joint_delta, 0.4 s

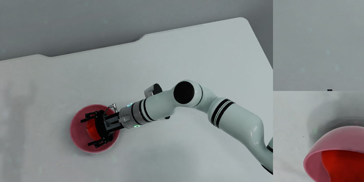R joints 43 118 -113 -46 88 47 76, 362 88 84, 13 76 -64, -94 -11 -31, 60. L joints -14 -119 78 31 11 62 -33, 508 302 259, 96 -15 22, -19 -97 17, 62. Camera 116 13 811, 42 -10 -90, -24 -97 0

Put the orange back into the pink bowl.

R467428473345462528630502
